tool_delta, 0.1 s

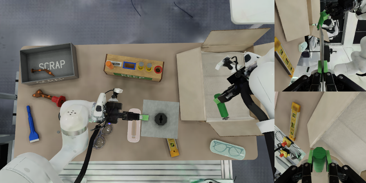R 324 725 53, -32 89 -33, 74 45 50, 29. L 25 743 -24, 100 -1 -10, -1 -100 1, 5. Camera 904, -1 99 11, 100 1 0

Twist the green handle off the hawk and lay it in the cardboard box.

R496527506493494518472 L500500500500500500495
